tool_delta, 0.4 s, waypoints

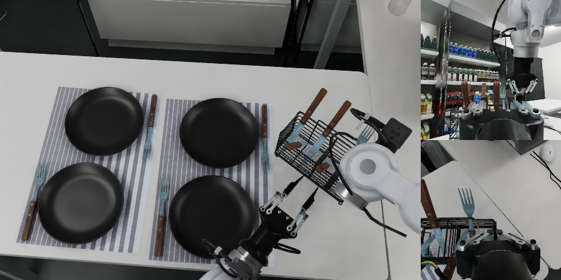R 344 928 372, 29 90 32, 75 0 -66, 3. L 205 885 327, 64 -21 74, 75 -1 -66, 36. Camera 1102, 0 90 44, 100 0 0

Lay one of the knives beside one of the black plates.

R500500500500500500497 L498502547500500500494
